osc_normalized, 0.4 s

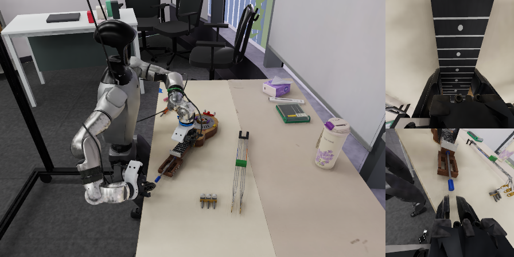R 125 -292 36, 57 65 -50, 82 -49 30, 14. L 246 -60 26, 0 -1 -100, -89 46 0, 44. Camera 257 -963 768, 1 81 -59, 100 -2 0

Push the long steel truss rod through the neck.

[0.027, 0.060, 0.001, 0.003, 0.003, -0.015, 0.97, 0.000, 0.000, 0.000, 0.000, 0.000, 0.000, 0.29]
